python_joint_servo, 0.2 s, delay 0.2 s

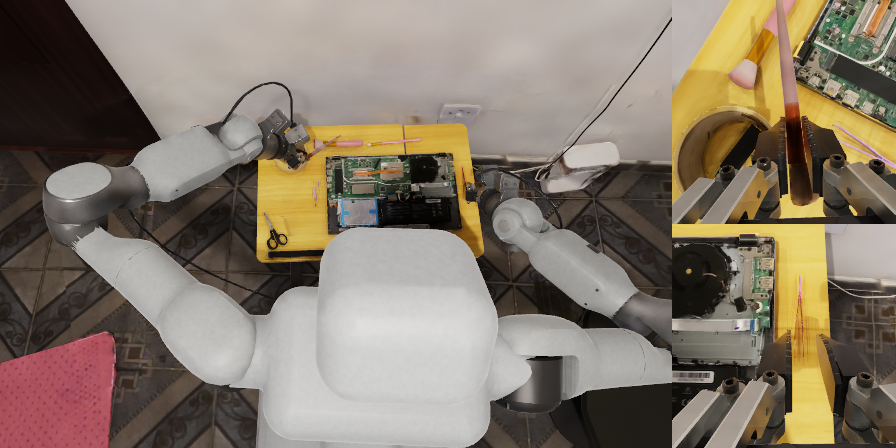R joints -46 23 -18 112 87 -25 37, 469 -280 75, 57 6 -82, 9 -100 0, 20. L joints -18 -38 81 -91 -69 29 14, 525 158 85, 27 -39 -88, -81 -58 1, 10. Camera -36 53 1285, 30 1 -95, 5 -100 0
right.servo_j([-0.810, 0.399, -0.316, 1.960, 1.522, -0.441, 0.651])
right.gripper.move(0.020)
left.servo_j([-0.310, -0.664, 1.410, -1.580, -1.208, 0.508, 0.240])
left.gripper.move(0.010)

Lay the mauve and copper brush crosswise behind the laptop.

left.servo_j([-0.382, -0.855, 1.505, -1.304, -1.099, 0.374, 0.522])
left.gripper.move(0.000)
